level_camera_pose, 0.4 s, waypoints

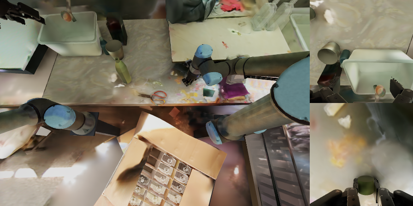R 227 757 422, 0 100 0, 91 0 42, 28. L -543 346 513, 2 87 50, -100 1 2, 88. Camera 774, -3 94 34, 100 3 0
R557689356500600500591500542028 L364586378502587550400501502088

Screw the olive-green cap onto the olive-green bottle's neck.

R557687356500600500591500542000
